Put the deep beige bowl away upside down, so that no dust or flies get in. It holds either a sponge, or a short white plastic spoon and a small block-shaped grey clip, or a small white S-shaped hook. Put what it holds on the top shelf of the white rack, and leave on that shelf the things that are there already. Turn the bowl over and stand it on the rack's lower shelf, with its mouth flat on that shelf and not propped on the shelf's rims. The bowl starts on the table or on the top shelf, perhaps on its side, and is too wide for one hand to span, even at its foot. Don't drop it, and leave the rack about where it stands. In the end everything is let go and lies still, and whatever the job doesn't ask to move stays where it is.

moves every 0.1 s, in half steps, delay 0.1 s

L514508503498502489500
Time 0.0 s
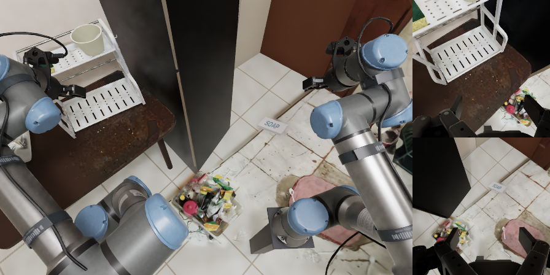C560 R592656389499589545600501502087 L384655382499588548600500502087

L527514508496504477500
L556520516492504452500
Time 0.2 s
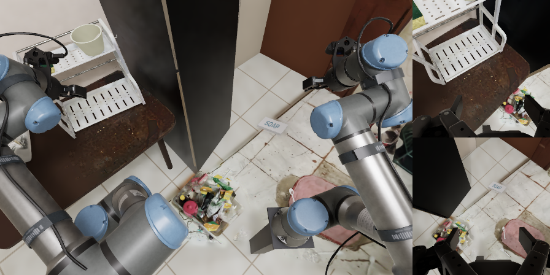C560 R592656389499589545600501502087 L385656383503588547600496501087

L575520521489504436500
L586508527488500423500
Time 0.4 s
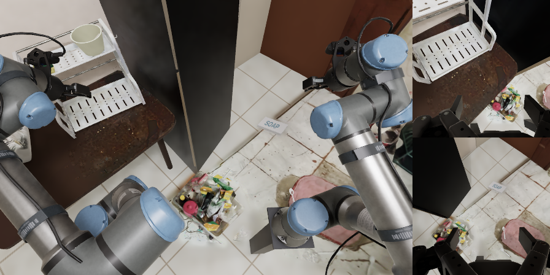C560 R592656389499589545600501502087 L391658384517588545598481500087

L581494530490498422500
L565472537490490422500
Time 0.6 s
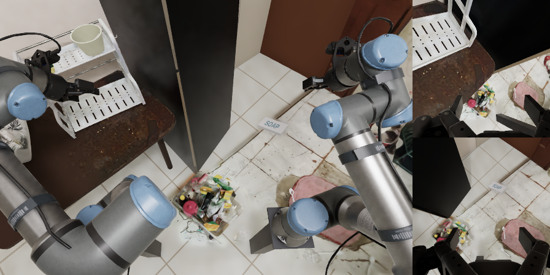C560 R592656389499589545600501502087 L399659386538583541591458501087

L556460540492486423500
L538444548492480423492
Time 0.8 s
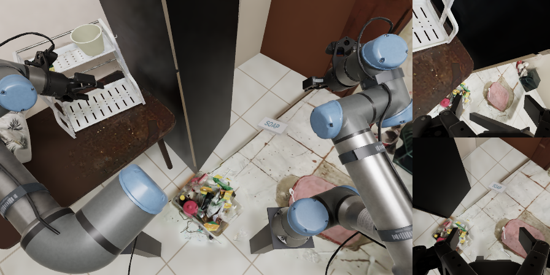C560 R592656389499589545600501502087 L405656390556572540577437505087

L526438552492478423492
L504428563491474424485
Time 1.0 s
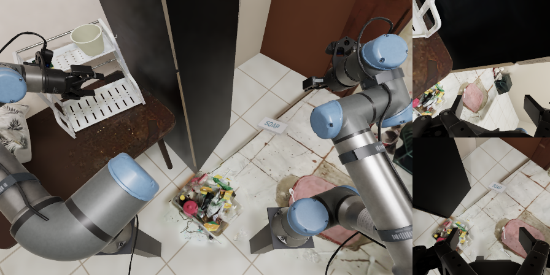C560 R592656389499589545600501502087 L409651394570558543559420511083

L495422571489472426492
L476420583488468429486
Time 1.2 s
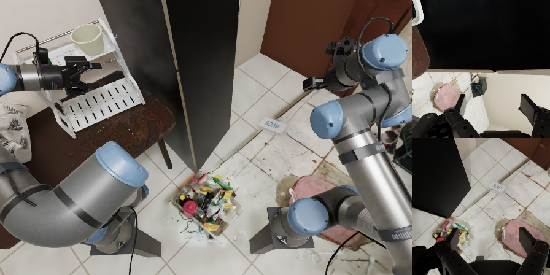C560 R592656389499589545600501502087 L409645400578541547537409518076

L465420589485466431493
L447426598482462434487
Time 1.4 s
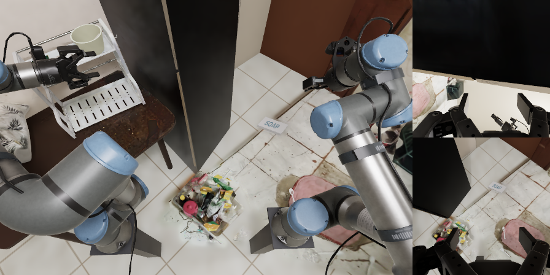C560 R592656389499589545600501502087 L407637407580525554514404525069

L439430601480460433493
L428446610474456437486
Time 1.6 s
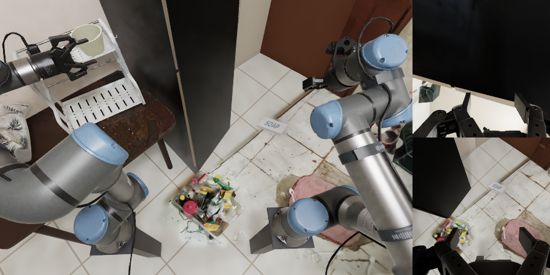C560 R592656389499589545600501502087 L401629418576509565484407532059

L424458615473456441492
L429480612466458447486
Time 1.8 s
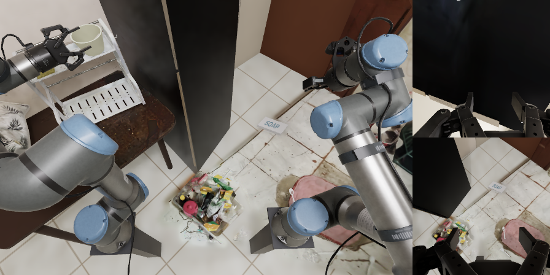C560 R592656389499589545600501502087 L394625428567501574462415536051

L452494578476472468493
L453506583469472469494
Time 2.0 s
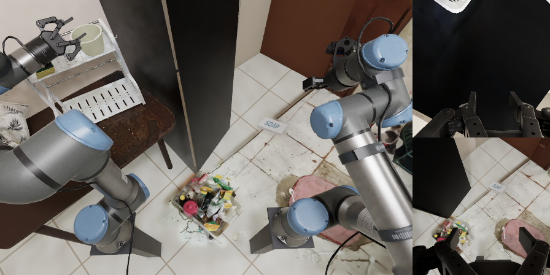C560 R592656389499589545600501502087 L390624435560499580449422538048

L455524594459466466500
L454540615447458459500
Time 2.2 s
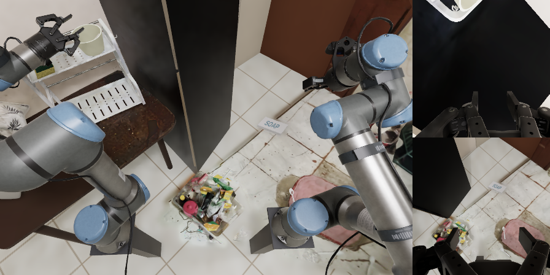C560 R592656389499589545600501502087 L386625442553502585440431540044

L471570596441462470500
L482584583436466477500
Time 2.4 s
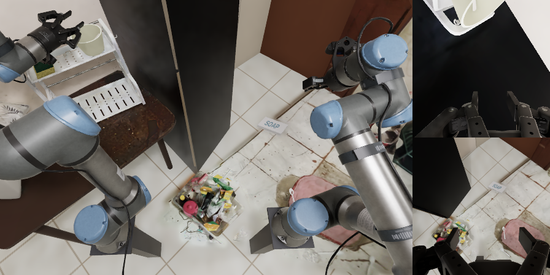C560 R592656389499589545600501502087 L381630455540514590424450542045

L495602556433470486500
L503606537431472492500
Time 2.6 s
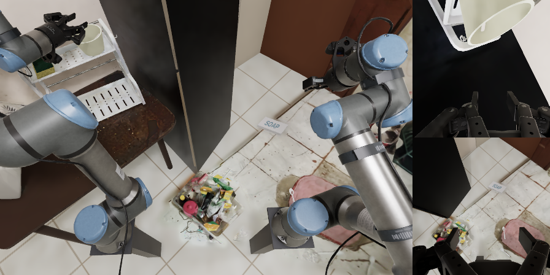C560 R592656389499589545600501502087 L380639461533532589417464543045

L508586514446482497500
L509560505462490499500
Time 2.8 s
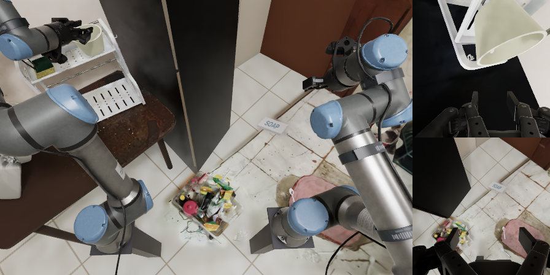C560 R592656389499589545600501502087 L381646462528545585414472543045

L504528499485496501500
L502512501494498500500
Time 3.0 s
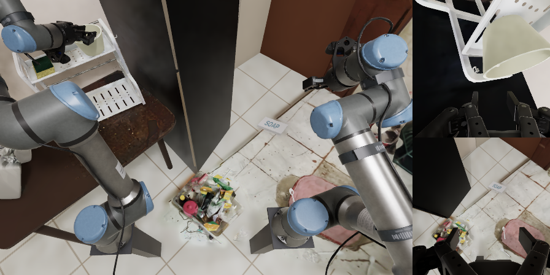C560 R592656389499589545600501502087 L382652462526555580413477544045

hold
hold
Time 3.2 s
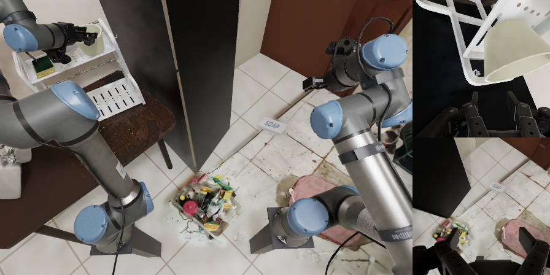C560 R592656389499589545600501502087 L382652462525555580413477543045

hold
hold
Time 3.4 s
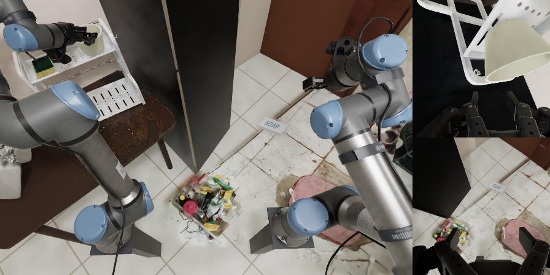C560 R592656389499589545600501502087 L382652462526555580413477544045

L501506504
L503514510
L507530522497500497500
L511542528495500496500
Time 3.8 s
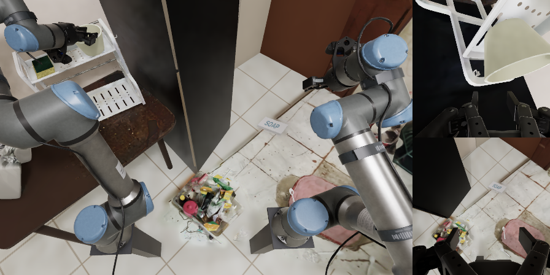C560 R592656389499589545600501502087 L382653463526555580413477543045

L511548534495500496500
L510544531497500497500
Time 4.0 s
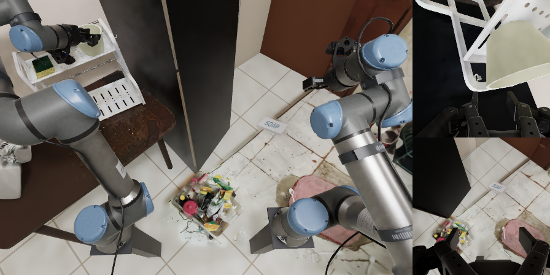C560 R592656389499589545600501502087 L383657466526556579412479544045

L508534524
L506524517496500499500
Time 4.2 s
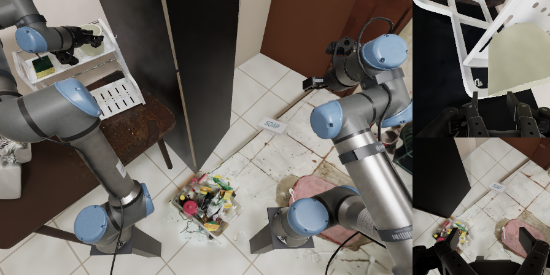C560 R592656389499589545600501502087 L384662469527556578412481544045

L504512508498500499460
L502508505498500499460
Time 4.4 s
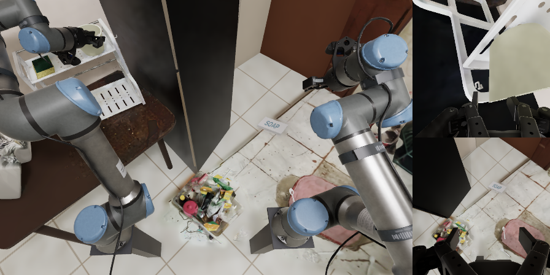C560 R592656389499589545600501502087 L384663470527557578412481544044

L502502501500500500460
L502500501500500500472
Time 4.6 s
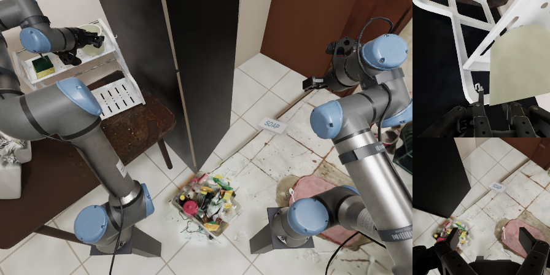C560 R592656389499589545600501502087 L384663470527557578412482544021

L502500501500500500487
L502500501500500500490
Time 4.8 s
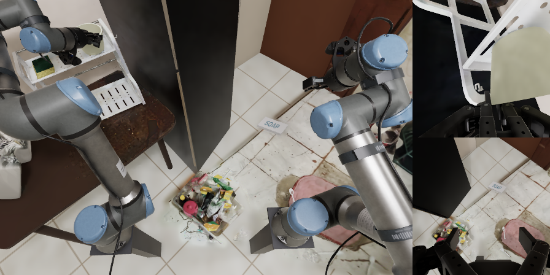C560 R592656389499589545600501502087 L384663470527557578412482544011

L503500499500502500490
L500500500500500500490
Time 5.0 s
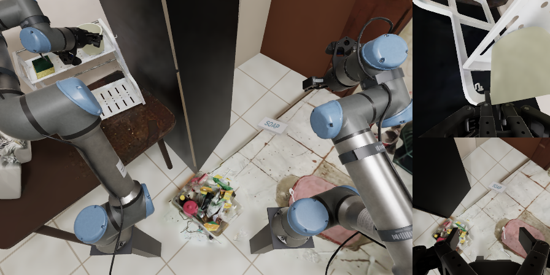C560 R592656389499589545600501502087 L384663470527557578412482544011

hold
hold
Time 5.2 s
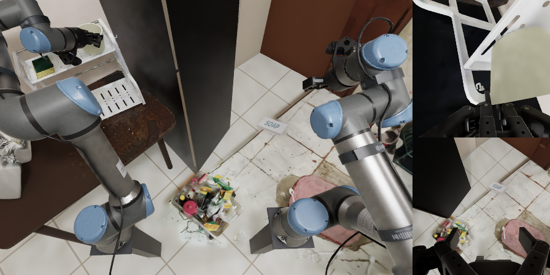C560 R592656389499589545600501502087 L384663470527557578412482544011

hold
hold
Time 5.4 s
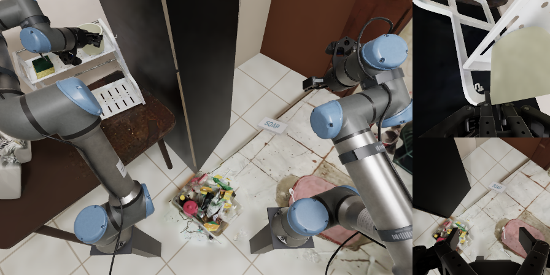C560 R592656389499589545600501502087 L384663470527557578412482544011

L500484500
L500468500
L497430503498492493490
